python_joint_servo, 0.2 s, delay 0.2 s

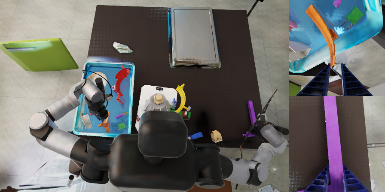R joints 3 -54 -23 -58 -67 55 -134, 256 -680 27, 44 -15 -89, -6 -99 14, 26. L joints -45 82 -43 -117 95 93 74, 229 297 181, -26 -5 -96, -48 -86 18, 23. Camera -47 22 1341, 35 2 -94, 4 -100 -1
right.servo_j([0.047, -0.948, -0.395, -1.010, -1.171, 0.953, -2.337])
right.gripper.move(0.026)
left.servo_j([-0.784, 1.438, -0.748, -2.048, 1.665, 1.621, 1.284])
left.gripper.move(0.023)

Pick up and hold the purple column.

right.servo_j([0.065, -0.953, -0.404, -1.036, -1.173, 0.963, -2.322])
right.gripper.move(0.000)
left.gripper.move(0.022)
